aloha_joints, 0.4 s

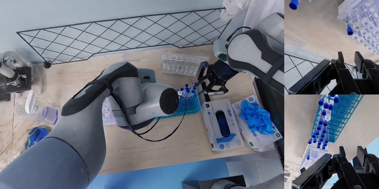R joints 33 -14 -35 -138 23 114 -125, 416 -220 247, -16 47 -87, -92 -38 -4, 29. L joints 20 2 -59 -135 51 131 -114, 466 60 186, 43 36 -83, -63 77 0, 27. Camera 171 30 979, 33 -4 -94, -14 -99 0
[0.348, 0.040, -1.035, -2.354, 0.882, 2.290, -1.998, 0.30, 0.568, -0.246, -0.603, -2.402, 0.400, 1.985, -2.180, 0.33]

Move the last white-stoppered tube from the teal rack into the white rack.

[0.353, 0.082, -1.020, -2.403, 0.996, 2.306, -2.110, 0.30, 0.613, 0.098, -0.612, -2.279, 0.687, 1.979, -2.386, 0.33]
